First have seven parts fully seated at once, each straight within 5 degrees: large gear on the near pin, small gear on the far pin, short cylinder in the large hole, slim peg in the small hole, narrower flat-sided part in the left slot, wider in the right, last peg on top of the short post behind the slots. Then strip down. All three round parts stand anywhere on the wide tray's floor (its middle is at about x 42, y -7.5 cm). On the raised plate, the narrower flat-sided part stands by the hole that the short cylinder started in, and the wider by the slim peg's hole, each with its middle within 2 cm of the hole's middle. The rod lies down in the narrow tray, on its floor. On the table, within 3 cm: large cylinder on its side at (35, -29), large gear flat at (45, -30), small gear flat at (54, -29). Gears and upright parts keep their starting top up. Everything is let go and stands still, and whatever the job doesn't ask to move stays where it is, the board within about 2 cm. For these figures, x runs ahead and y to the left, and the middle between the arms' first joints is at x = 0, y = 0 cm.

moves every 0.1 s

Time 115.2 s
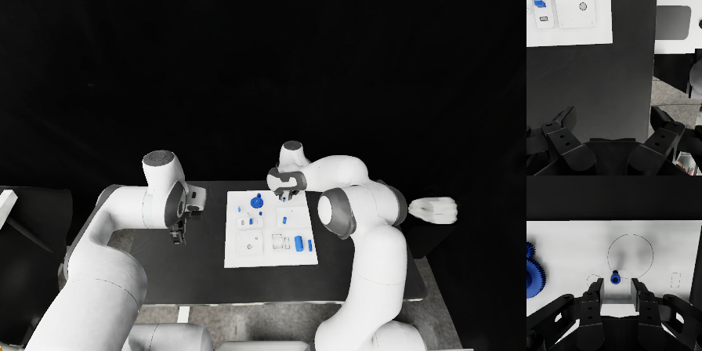C550 R533763439500600499600500505032e564639343 L442699358499600499501499400085e444614240

R499510507
R499509507
R499509507
R499509507
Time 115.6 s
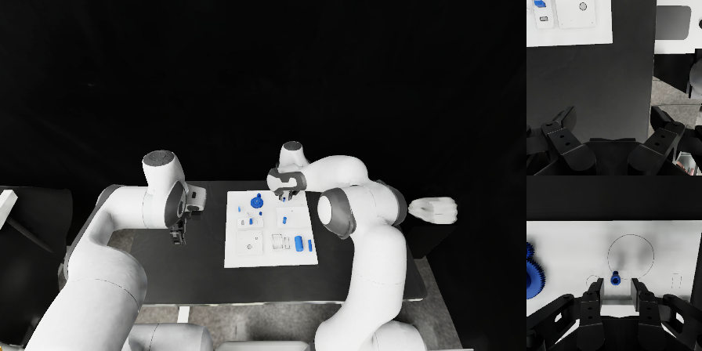C550 R532764439500600499600500505032e564639343 L442699358499600499501499400085e444614240

R499508507
R499506506
R499503506
R500500505
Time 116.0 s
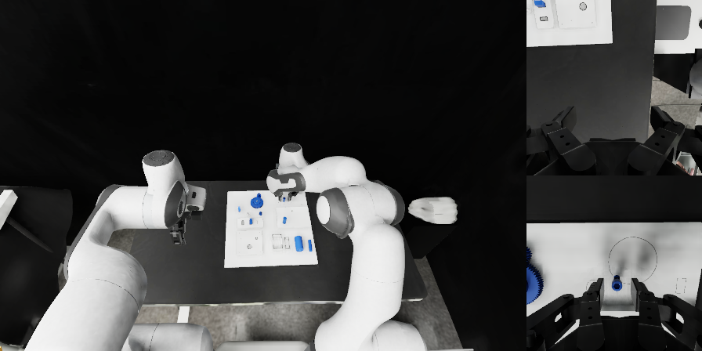C550 R532766440500600499600500505032e564641344 L442699358499600499501499400085e444614240

R500499504
R501498502
hold
R502499499
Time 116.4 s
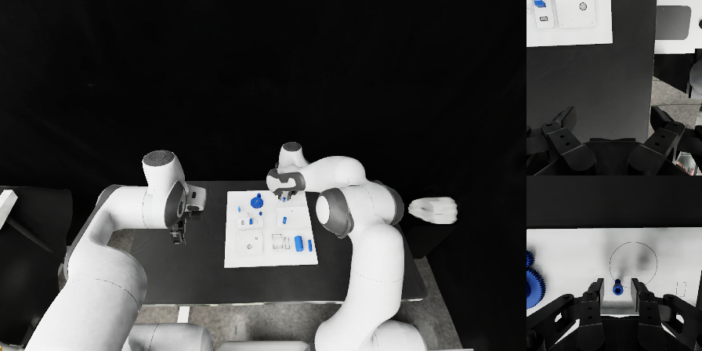C550 R532766441499600500600501504032e564641345 L442699358499600499501499400085e444614240

R502500498
R501500498
R501500498
R501500497
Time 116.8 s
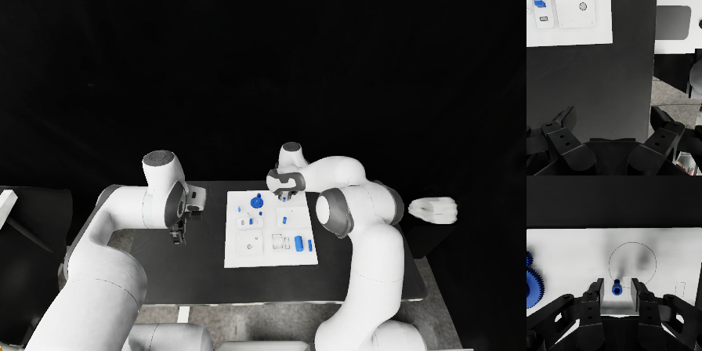C550 R532766441500600500600500505032e564641345 L442699358499600499501499400085e444614240

R501500498
hold
hold
hold
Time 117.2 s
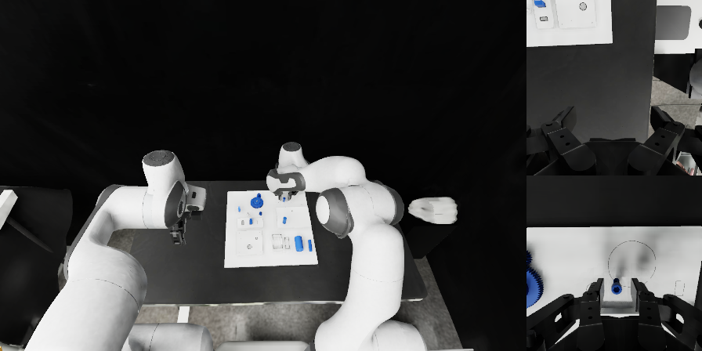C550 R532766441500600500600500505032e564641345 L442699358499600499501499400085e444614240

R500499499500500500468
R500499499500500500468
R500499499500500500470
R500499499500500500485
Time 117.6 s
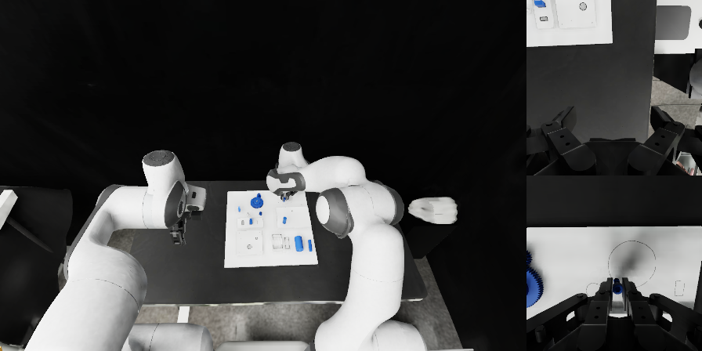C550 R532766441500600500600500505012e564641345 L442699358499600499501499400085e444614240

R500499499500500500489
R500499499500500500489
R500499499500500500489
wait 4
R500495499
R500491499
R500483499
R500475499
R491471488499500499490
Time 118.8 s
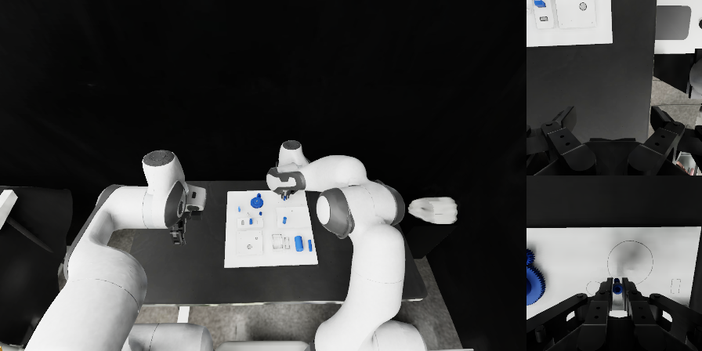C550 R532762441501600500600499505012e564640344 L442699358499600499501499400085e444614240

R483470476497500499490
R483478476
R479487468496500499490
R477494463496500498490
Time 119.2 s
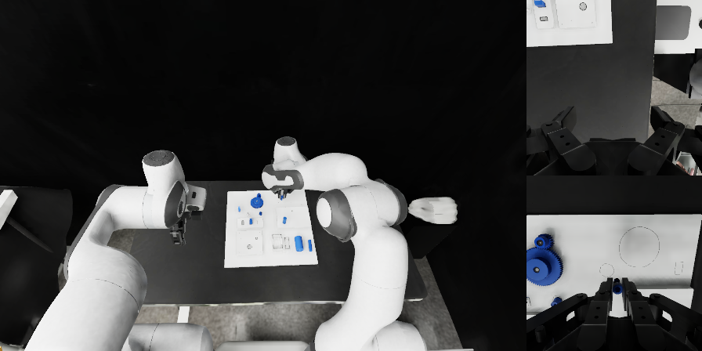C550 R527756435503600497600497505011e562635340 L442699358499600499501499400085e444614240

R474498457495500498490
R480499465496500499490
R479497463496500498490
R479496462496500498490
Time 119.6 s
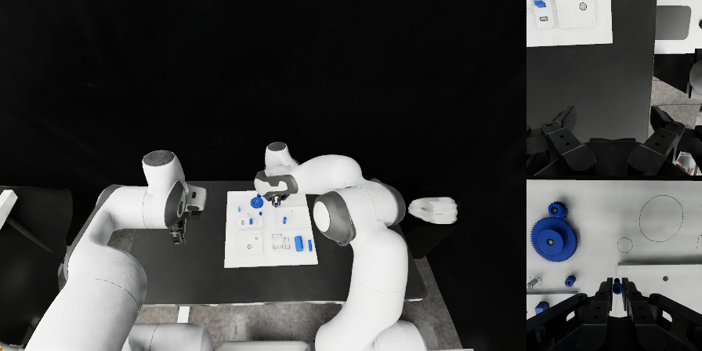C550 R521757425505600492600495505011e559633337 L442699358499600499501499400085e444614240

R476495458495501498490
R481495466496500498490
R480495464496500498490
R479495463496500498490
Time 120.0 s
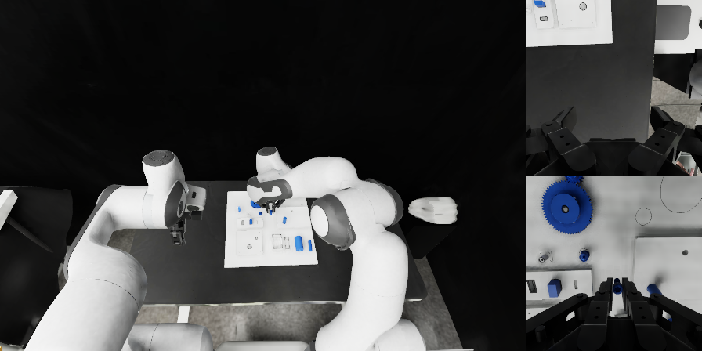C550 R514757415509599488600492505011e557630334 L442699358499600499501499400085e444614240

R475496458495501498490
R480496466496501499490
R478495465496501499490
R479495465496501499490
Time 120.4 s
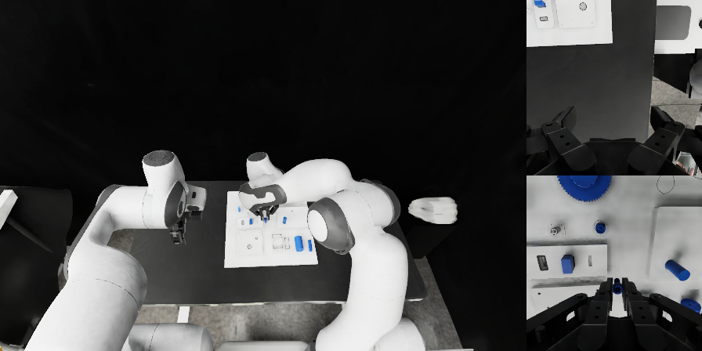C550 R508757406512598484599489506011e554629332 L442699358499600499501499400085e444614240

R478495463495501499490
R479496466495501500490
R481500470496501501490
R485503475497501501490
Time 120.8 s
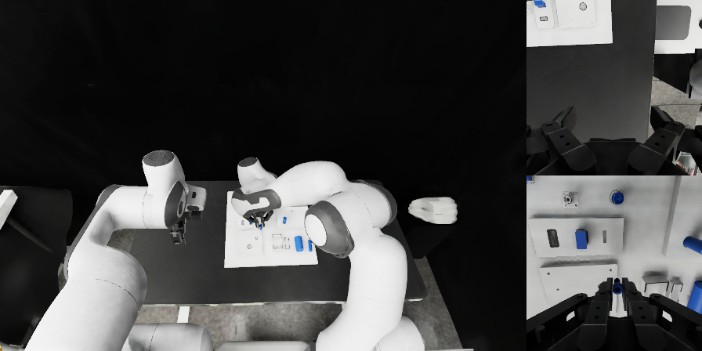C550 R503757398515597481599486506011e552628330 L442699358499600499501499400085e444614240

R488505479497501501490
R490505482497501502490
R490504485498501502490
R490504488498501502490
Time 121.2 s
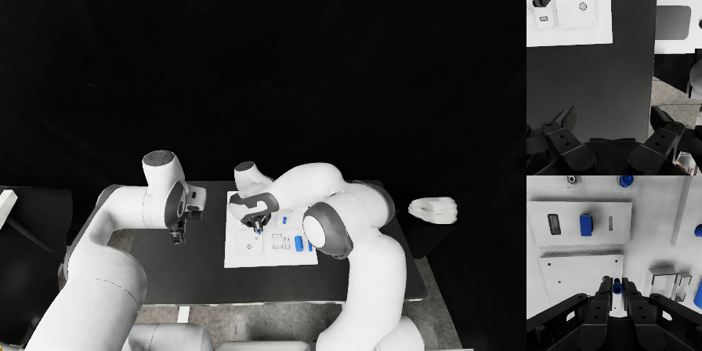C550 R502759393516597480599485507011e551628330 L442699358499600499501499400085e444614240

R491505490498502502490
R492507492498502503490
R493510494498502503490
R493510495499501503490
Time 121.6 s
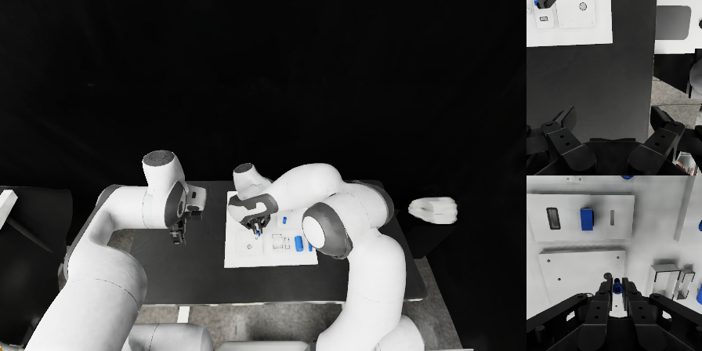C550 R501760392517596479599484507011e551628330 L442699358499600499501499400085e444614240

R493509497499501503490
R492507498499501503490
R492506499499501503490
R492506499500501503490
R492506499500501503490
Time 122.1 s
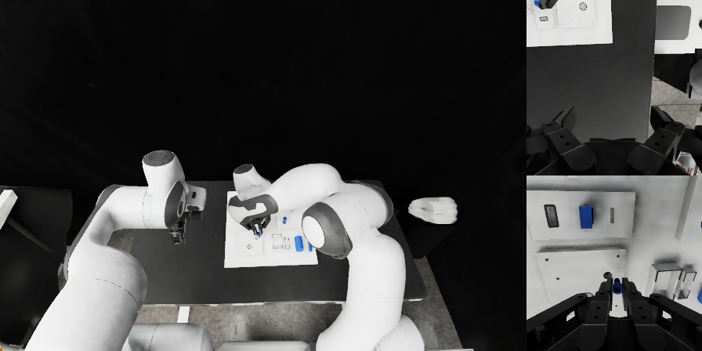C550 R502761391517596478598484507011e550628330 L442699358499600499501499400085e444614240

R492505499500501503490
R494504499499501503490
R497503500
hold
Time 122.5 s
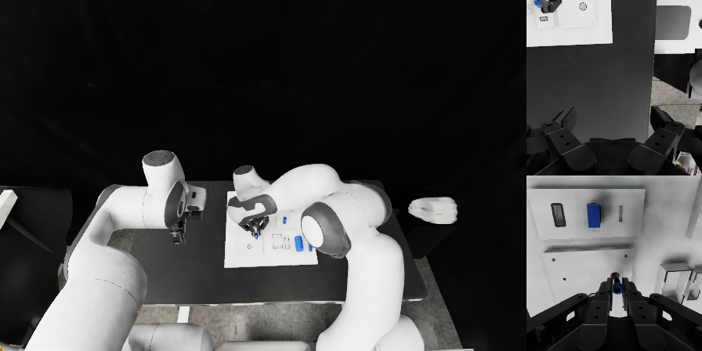C550 R499762391514596478599487505011e550629331 L442699358499600499501499400085e444614240

R501500502
R501499502
R501499501
hold
